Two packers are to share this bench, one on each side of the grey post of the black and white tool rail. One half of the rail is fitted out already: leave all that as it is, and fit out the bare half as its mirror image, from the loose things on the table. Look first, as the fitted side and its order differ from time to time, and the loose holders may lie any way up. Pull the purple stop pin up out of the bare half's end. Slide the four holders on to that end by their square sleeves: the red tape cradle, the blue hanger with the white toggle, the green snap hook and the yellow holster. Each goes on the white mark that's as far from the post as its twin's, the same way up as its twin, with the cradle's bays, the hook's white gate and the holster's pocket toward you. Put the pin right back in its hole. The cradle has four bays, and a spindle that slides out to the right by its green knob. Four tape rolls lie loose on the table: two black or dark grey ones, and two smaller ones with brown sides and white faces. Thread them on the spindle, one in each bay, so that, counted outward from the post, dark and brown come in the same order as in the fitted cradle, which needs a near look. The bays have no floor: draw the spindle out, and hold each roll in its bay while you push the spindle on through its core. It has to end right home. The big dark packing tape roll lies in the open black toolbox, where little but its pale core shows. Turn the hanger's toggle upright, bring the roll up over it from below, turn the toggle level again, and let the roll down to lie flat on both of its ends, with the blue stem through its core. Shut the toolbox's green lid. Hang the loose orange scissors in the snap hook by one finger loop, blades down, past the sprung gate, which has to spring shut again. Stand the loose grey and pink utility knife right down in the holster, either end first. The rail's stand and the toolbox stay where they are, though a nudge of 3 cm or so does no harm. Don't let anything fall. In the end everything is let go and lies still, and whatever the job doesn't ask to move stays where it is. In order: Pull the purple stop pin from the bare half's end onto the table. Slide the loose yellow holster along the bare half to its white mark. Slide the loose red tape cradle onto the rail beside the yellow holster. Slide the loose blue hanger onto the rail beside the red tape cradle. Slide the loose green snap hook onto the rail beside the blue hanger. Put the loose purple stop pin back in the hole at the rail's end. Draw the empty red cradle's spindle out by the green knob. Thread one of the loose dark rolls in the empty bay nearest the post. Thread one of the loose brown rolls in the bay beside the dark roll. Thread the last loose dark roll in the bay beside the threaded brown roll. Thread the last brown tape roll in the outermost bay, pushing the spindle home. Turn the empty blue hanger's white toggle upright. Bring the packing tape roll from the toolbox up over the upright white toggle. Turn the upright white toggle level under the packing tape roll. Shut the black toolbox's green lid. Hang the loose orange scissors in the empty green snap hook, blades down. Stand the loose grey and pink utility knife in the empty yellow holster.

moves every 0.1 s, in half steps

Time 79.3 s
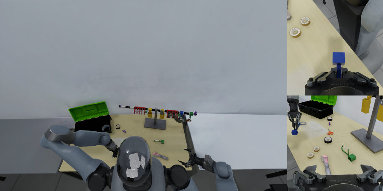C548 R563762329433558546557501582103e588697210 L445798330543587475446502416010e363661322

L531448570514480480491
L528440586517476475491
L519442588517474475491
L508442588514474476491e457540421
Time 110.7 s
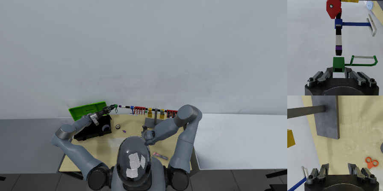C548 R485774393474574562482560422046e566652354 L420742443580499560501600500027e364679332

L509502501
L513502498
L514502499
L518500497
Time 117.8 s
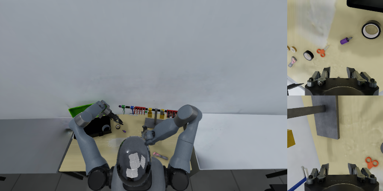C548 R485774393474574562482560422046e566652354 L436782410560577479475544587040e389669352

L505516487515528521500
L504516489515528521500
L505514487514528520500
L505514487514528520500
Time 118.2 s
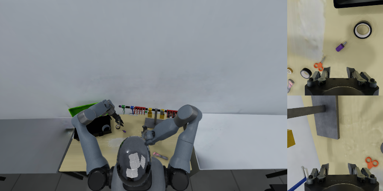C548 R485774393474574562482560422046e566652354 L437785408543588477488530595040e396662353

L505516487515528521500
L505516487515528521500
L506516485514528520500
L504516486513528522500
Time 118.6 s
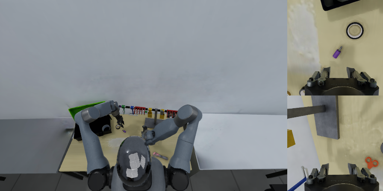C548 R485774393474574562482560422046e566652354 L437789407523595481504518598040e404655354

L505516484513528522500
L506516485515528521500e525476496
L505518484515528521500e519482495
L510518483514528520500
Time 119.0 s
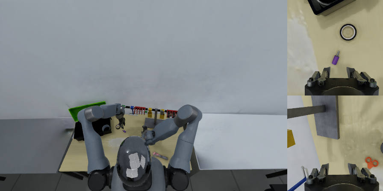C548 R485774393474574562482560422046e566652354 L437793406504599491522508597040e410651354

L508516484514528520500
L505516484512526519500
L502514485510520515500e500502500
L503512488509516512500e483510501
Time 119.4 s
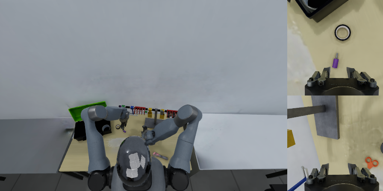C548 R485774393474574562482560422046e566652354 L438796405490599501538503592040e416649354

L504510489504508505500
L507510488503510507500
L500510496506512510500e492510505
L503512490506514510500e485514505
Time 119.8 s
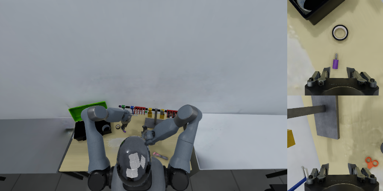C548 R485774393474574562482560422046e566652354 L438797404484598506545502589040e415650355

L504512489507512509500
L506508490504508505500
L502504492e493504500
Le489504498
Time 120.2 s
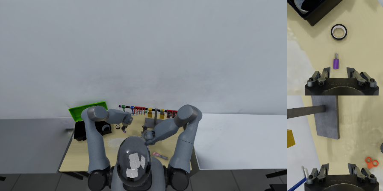C548 R485774393474574562482560422046e566652354 L439798403481598510549501587040e415651355

L500502496
hold
hold
hold
hold
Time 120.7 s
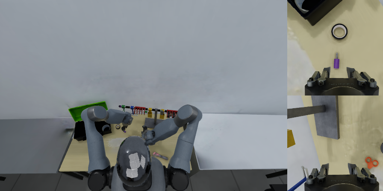C548 R485774393474574562482560422046e566652354 L439799403481598510549501587040e414652355

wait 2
L491526499500502500500
L485552498498504499500
L483550497
L491532504e475536511
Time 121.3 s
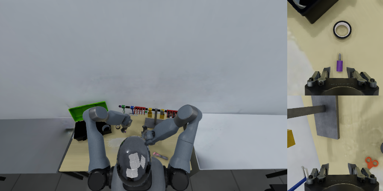C548 R485774393474574562482560422046e566652354 L437807402482598509551502586040e413657358

L495524509e470536508
L497526505
L498514503500500500460
L500504504502500501460
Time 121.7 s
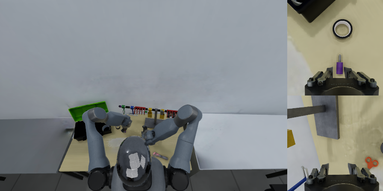C548 R485774393474574562482560422046e566652354 L436811402482598509550502586021e410662359

L500498504502500501473
L501500503500502500485
L499500502500502500485
L499500502500500500485
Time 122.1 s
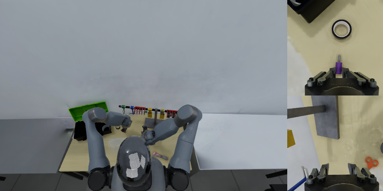C548 R485774393474574562482560422046e566652354 L436811403482598509551502586015e410662359

L499476502
L499454502
L501442505e477466477
L503442502e475470476
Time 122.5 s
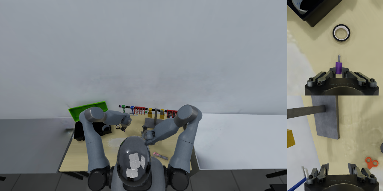C548 R485774393474574562482560422046e566652354 L436802403481598509551502586015e408658356

L502466501
L502488504
hold
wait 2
L483460513494496487490
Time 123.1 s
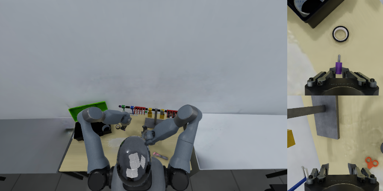C548 R485774393474574562482560422046e566652354 L436799402484598507551502586015e404655354

L467420524489490472490
L458398547493484468490
L467404543491484469490
L474408540491484469490
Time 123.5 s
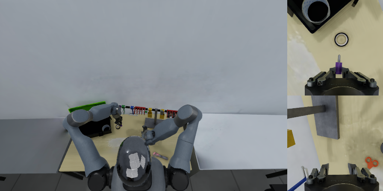C548 R485774393474574562482560422046e566652354 L430780407506600497542500591015e390652344

L478408545493482468490
L482412543493482468490
L486416543494482471490e474506482
L489422542497480470490e479506488
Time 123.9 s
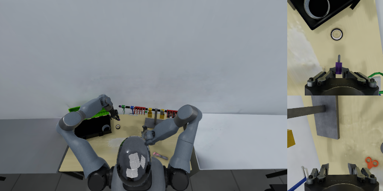C548 R485774393474574562482560422046e566652354 L428763413530595492530498595015e382653339

L490426541497480470490
L489432538497480470490
L496436537497480470490
L498442534497478470490
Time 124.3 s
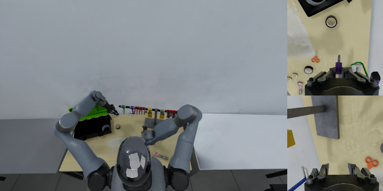C548 R485774393474574562482560422046e566652354 L428749420552585495515497599015e377657337

L500446535498478468490
L499452532498480468490
L502458532500480469490e485516494
L505460531501480470490e485514491
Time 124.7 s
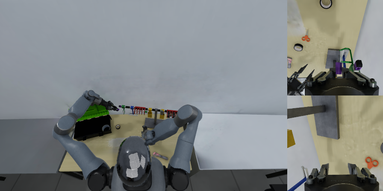C548 R485774393474574562482560422046e566652354 L430739426571570503499496600015e372662335

L501466529500480472490
L504470528500480469490
L507474527502480469490
L506480525502480469490
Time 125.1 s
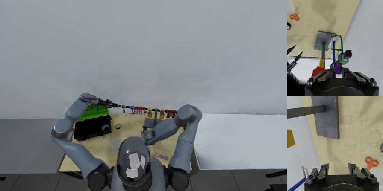C548 R485774393474574562482560422046e566652354 L431732432582555514485497599015e368666333

L511484521502482469490
L510490518503484472490
L508494514502488478490
L507496511501490482490
